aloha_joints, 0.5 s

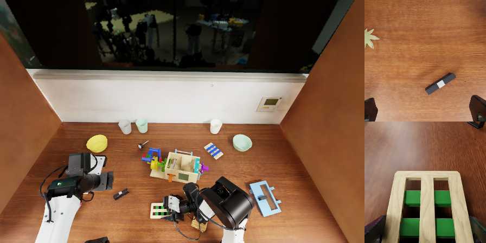R joints 36 106 18 46 -46 -36, 175 28 20, -1 89 -46, 100 2 2, 66. L joints 10 58 57 -58 4 8, 248 282 202, 49 1 -87, 2 -100 -1, 79. Camera -57 -32 886, 69 -3 -73, -1 -100 3
[0.171, 1.017, 0.988, -1.019, 0.067, 0.143, 0.84, 0.624, 1.853, 0.314, 0.799, -0.803, -0.624, 0.70]

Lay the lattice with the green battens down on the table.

[0.171, 1.017, 0.987, -1.019, 0.067, 0.143, 0.84, 0.616, 1.921, 0.316, 0.852, -0.812, -0.625, 0.63]
